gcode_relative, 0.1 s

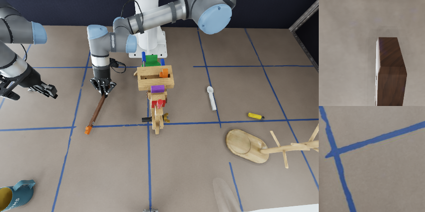R 485 -440 151, 1 -1 -100, -31 -95 0, 32. L 439 -238 59, 45 -15 -88, 30 95 0, 15. Camera 807 5 703, -41 7 -91, 6 100 5

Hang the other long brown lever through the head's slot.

T1 G91 G1 X0.0 Y0.0 Z0.0 A0.0 B0.0 C0.0 S32.0
T2 G91 G1 X0.5 Y-1.3 Z25.5 A0.0 B0.0 C0.0 S0.4
